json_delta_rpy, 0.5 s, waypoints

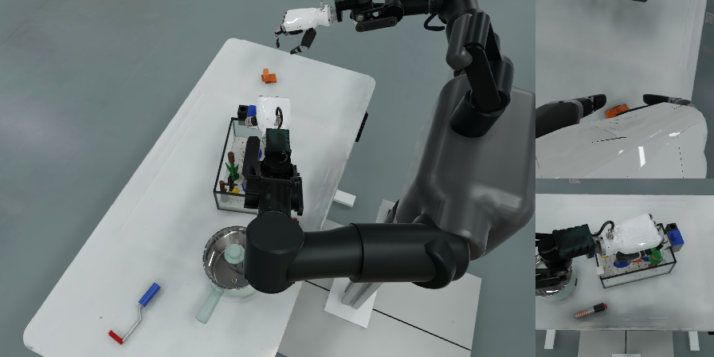R 484 -347 203, 28 44 -86, 90 19 39, 38, tips -30 95 192, -31 166 205, -32 117 142, -51 122 141, -69 129 139. L 371 -55 242, 10 -50 -86, 32 -80 50, 14, tips 12 106 198, 12 153 207, 20 115 147, 38 118 146, 56 125 146. Camera 148 525 1002, 21 -46 -86, -91 -41 0

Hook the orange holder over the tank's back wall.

{"right": {"position": {"x": 0.0, "y": -0.1, "z": 0.0}, "grip": 0.43, "thumb": {"thumb_x": 0.0, "thumb_y": 0.1, "thumb_z": 0.0}}, "left": {"position": {"x": 43.3, "y": -1.2, "z": 0.4}, "rotation": {"roll": -19.0, "pitch": 24.1, "yaw": 13.3}, "grip": 0.00, "thumb": {"thumb_x": 0.0, "thumb_y": -0.3, "thumb_z": 0.1}, "index": {"index_x": 0.0, "index_y": -0.6, "index_z": -0.2}, "little": {"little_x": 0.0, "little_y": 0.0, "little_z": -0.1}}}
